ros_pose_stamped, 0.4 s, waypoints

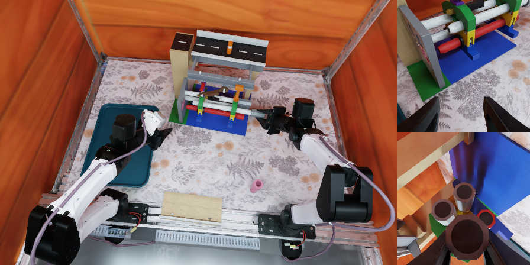R 387 -189 144, 59 63 -51, -70 8 -71, 28. L 285 160 170, 67 -61 -43, -67 -74 0, 42. Camera -135 19 940, 47 2 -88, 8 -100 2
right_pose: {position: {x: 0.3870, y: -0.1890, z: 0.1444}, orientation: {x: -0.676, y: 0.545, z: -0.037, w: 0.495}}
right_gripper: {position: 0.0278}
left_pose: {position: {x: 0.2848, y: 0.1600, z: 0.1705}, orientation: {x: 0.788, y: -0.305, z: 0.499, w: 0.194}}
left_gripper: {position: 0.0417}

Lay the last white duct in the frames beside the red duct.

right_pose: {position: {x: 0.3953, y: -0.1753, z: 0.1450}, orientation: {x: -0.674, y: 0.544, z: -0.035, w: 0.498}}
right_gripper: {position: 0.0000}
left_pose: {position: {x: 0.2848, y: 0.1600, z: 0.1704}, orientation: {x: 0.788, y: -0.305, z: 0.499, w: 0.194}}
left_gripper: {position: 0.0427}
